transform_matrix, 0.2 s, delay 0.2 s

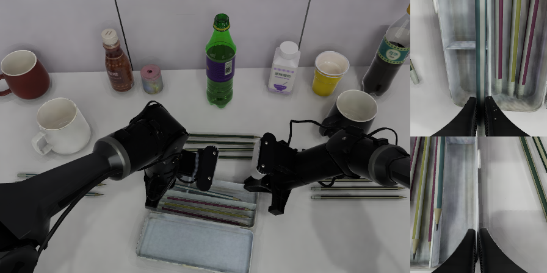R 337 -81 29, 12 65 -75, 98 -19 -1, 2. L 336 89 52, 15 10 -98, -97 21 -12, 6. Camera 5 1 713, 55 1 -84, 0 -100 -1
right matrix: 0.150 0.982 0.118 0.337 0.738 -0.190 0.648 -0.081 0.658 -0.010 -0.753 0.029; gripper: 0.002
left matrix: -0.196 -0.970 0.147 0.336 -0.973 0.211 0.096 0.089 -0.124 -0.124 -0.984 0.052; gripper: 0.006

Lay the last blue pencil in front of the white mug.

right matrix: 0.150 0.981 0.120 0.338 0.738 -0.192 0.647 -0.081 0.658 -0.008 -0.753 0.029; gripper: 0.000
left matrix: -0.209 -0.973 0.092 0.335 -0.978 0.210 -0.001 0.097 -0.018 -0.090 -0.996 0.064; gripper: 0.001
